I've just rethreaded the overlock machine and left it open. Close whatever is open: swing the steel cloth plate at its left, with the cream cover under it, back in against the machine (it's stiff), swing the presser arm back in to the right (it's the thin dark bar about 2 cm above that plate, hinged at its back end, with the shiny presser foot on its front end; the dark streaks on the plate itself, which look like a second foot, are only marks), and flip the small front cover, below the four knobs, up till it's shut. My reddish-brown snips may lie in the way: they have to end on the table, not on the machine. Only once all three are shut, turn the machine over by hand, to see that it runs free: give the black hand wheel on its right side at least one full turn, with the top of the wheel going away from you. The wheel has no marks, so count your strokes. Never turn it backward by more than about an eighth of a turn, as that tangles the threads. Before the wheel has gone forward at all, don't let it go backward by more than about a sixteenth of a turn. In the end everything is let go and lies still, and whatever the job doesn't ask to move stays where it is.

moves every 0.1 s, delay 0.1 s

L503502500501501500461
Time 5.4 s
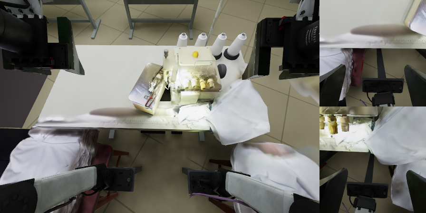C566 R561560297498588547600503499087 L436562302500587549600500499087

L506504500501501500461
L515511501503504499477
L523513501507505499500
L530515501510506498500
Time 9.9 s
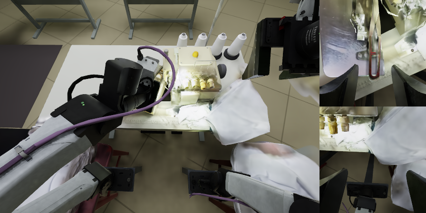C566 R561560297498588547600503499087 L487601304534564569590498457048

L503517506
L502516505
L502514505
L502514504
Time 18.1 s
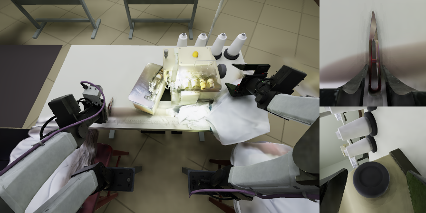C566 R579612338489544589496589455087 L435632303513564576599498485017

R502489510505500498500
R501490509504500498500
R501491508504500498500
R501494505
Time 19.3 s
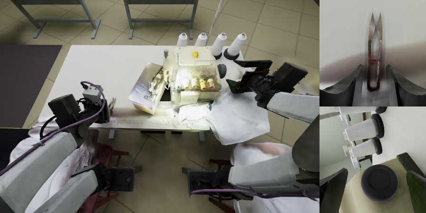C566 R580609341490541591498591459087 L435632303514564576599498484034

L500483504500501500500
L500474507
L503467512502505499500
L506468512502508498500
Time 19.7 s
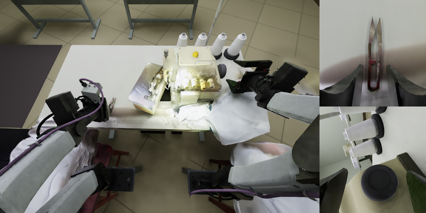C566 R580609341490541591498591459087 L435626306515563577598498482034

L512479510502514496500
L516487509503518495500
L519495510504522493500
L519498511505524493500
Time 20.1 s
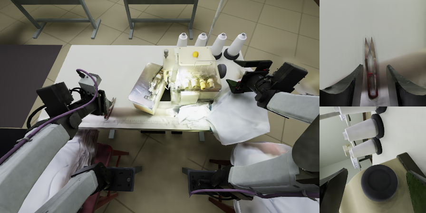C566 R580609341490541591498591459087 L440622309530559575594495467034

L518495515507525493500
L518490518510525493500
L518488520512526493500
L517488519513526493500
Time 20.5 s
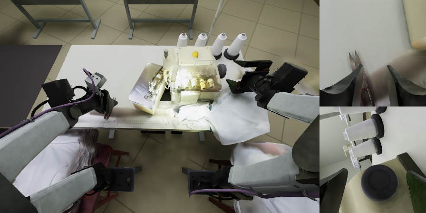C566 R580609341490541591498591459087 L445623313552552568583490445034

L517489519513526493500
L517490517512525493500
L519491514511526492500
L521494511508526491500
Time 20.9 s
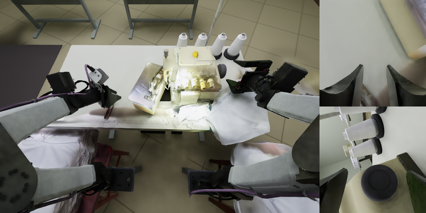C566 R580609341490541591498591459087 L449621321570541559566495425034

L524496506506525491500
L527497500505524491500
L532496491502520491500
L534496485500517491500
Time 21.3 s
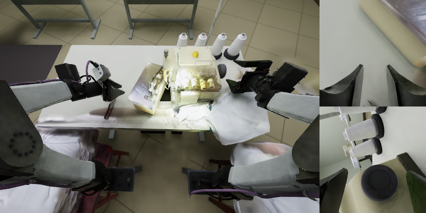C566 R580609341490541591498591459087 L454621326582533546549501413034

L537494479498512492500
L538492477497509493500
L539491475496506494500
L539486478497505495500
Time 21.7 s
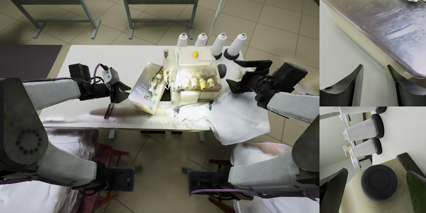C566 R580609341490541591498591459087 L465621321589530535536501407034

L543484481497505494500
L551485479495508491500
L544485480494508490500
L541485482494508490500
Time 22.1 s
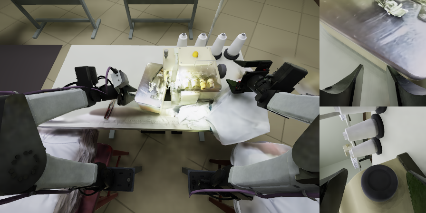C566 R580609341490541591498591459087 L474621319588532536536504407034

L538485483494508490500
L538485483496508491500
L534484484496508491500
L530484484496508492500
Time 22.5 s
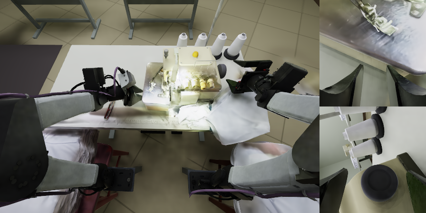C566 R580609341490541591498591459087 L479621318588531535536502407034

L529484484496509492500
L529484484497509492500
L530484484498509492500
L528483484498509492500
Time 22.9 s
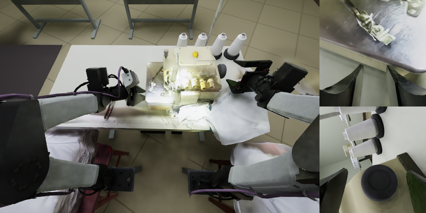C566 R580609341490541591498591459087 L481621318588532535537500407034

L530483484499510492500
L532483484499511492500
L532483484500512492500
L532483484501513492500
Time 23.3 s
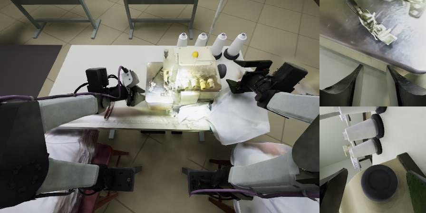C566 R580609341490541591498591459087 L481621318587532537539498408034

L532483484501513492500
L532483484502513492500
L532483484502513492500
L532483484502513492500
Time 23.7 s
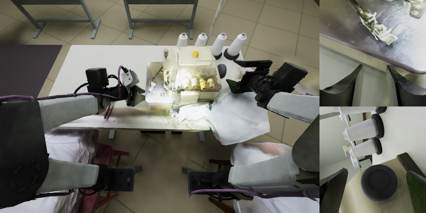C566 R580609341490541591498591459087 L481621318587532537540498408034

L532483484501513493500
L532483484501514493500
L532483484501514493500
L532483484501514493500
L532483484501514493500
L532483484501514493500
L532483484501514493500
L500500500500500500500
hold
L502499499
L503499499
L498497500500501500467
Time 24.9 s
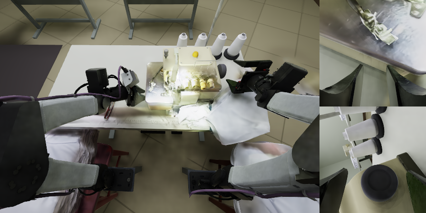C566 R580609341490541591498591459087 L481621318587532537540498408034

L494496501500501500467
L487487505499500500484
L481479509498499499500
L482468515497495500500
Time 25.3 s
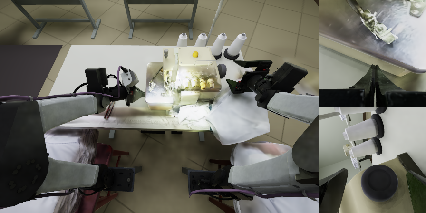C566 R580609341490541591498591459087 L480620319587532537539499408000

L489462515496494500500
L502464512495495500500
L508469513494494500500
L509483508493494500500
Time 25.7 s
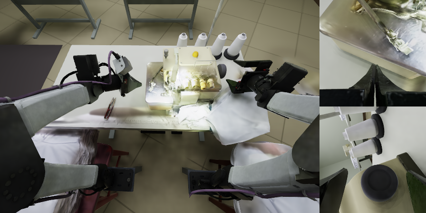C566 R580609341490541591498591459087 L478608326586530541542502409000

L507491505493494501500
L502494505494494501500
L498493506496494501500
L496493506497495501500
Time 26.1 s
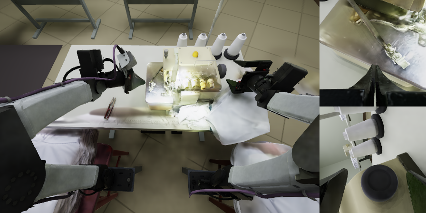C566 R580609341490541591498591459087 L481607326586532540543498410000

L496494505498495501500
L496494505498496501500
L496494505498496501500
L497494504499496501500
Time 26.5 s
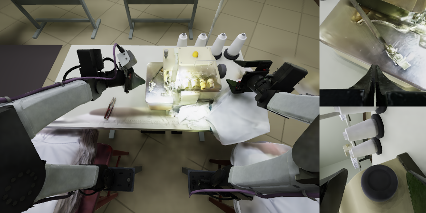C566 R580609341490541591498591459087 L481607327585532541544497410000

L497496501499497501500
L498498499
hold
hold
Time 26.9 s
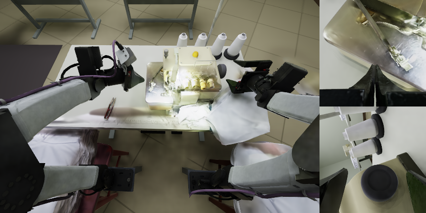C566 R580609341490541591498591459087 L480606328584533543547497412000

hold
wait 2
R497502502 L503500500
R495503504 L505501501
R489506508 L512502501
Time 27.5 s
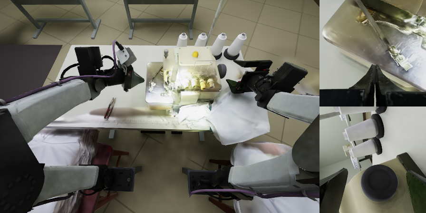C566 R579609341490541591498591459087 L480606327584534543547496412000

R484509513 L518503502
R480508515 L523503502
R481504515 L525504501
R483499514504502498500 L524506497
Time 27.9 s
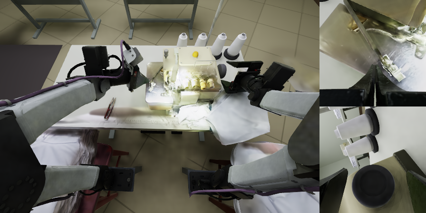C566 R573613344488544589497589455087 L487605327584534541545496411000

R484497512504502498500 L523507493
R488498509504502498500 L524506489
R492500506503502498500 L525502489
R497501504503502498500 L518500493
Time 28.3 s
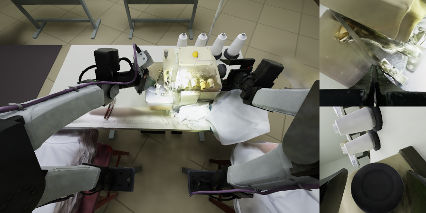C566 R567613347487543590498590457087 L495607324583536542547495412000

R499500503503502498500 L517500496
R500500502503501498500 L516500497
R499499502503501499500 L517499497503500498500
R499499502503501499500 L512499498503500498500
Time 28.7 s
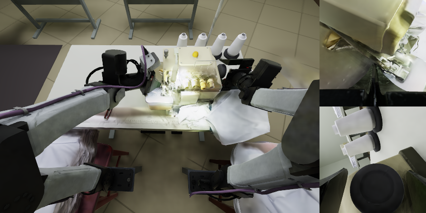C566 R567613347489543590497590457087 L499607322583536542547495412000

R499499502 L510499499503500498500
L510500499503501498500
L512500499503501498500
L513500499504501498500
